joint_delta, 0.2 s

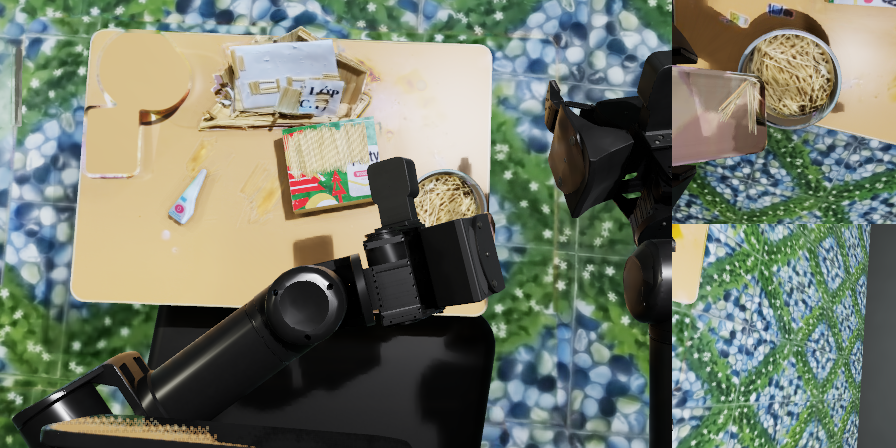R joints 19 -25 -8 -116 -24 44 6, 457 -330 220, 80 13 -58, 15 -99 0, 105. L joints 3 1 -52 -94 88 23 63, 232 -192 135, 15 -47 -87, 22 -84 49, 76. Camera 190 -36 1012, 10 1 -100, 4 -100 0

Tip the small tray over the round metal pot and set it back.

L495511510504582446478484
